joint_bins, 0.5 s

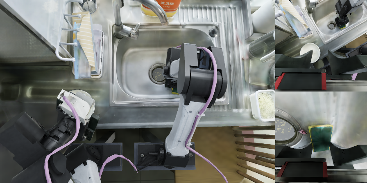R joints -6 138 54 1 27 0, 285 -244 -160, 6 -46 -89, -15 -88 45, 61. L joints 35 33 38 -66 45 53, 157 122 156, 68 -39 -62, -50 -87 0, 59. Camera 141 0 698, 13 -5 -99, 0 -100 5

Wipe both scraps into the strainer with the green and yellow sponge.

143 136 151 96 119 149 142 128 128 128 128 128 128 175
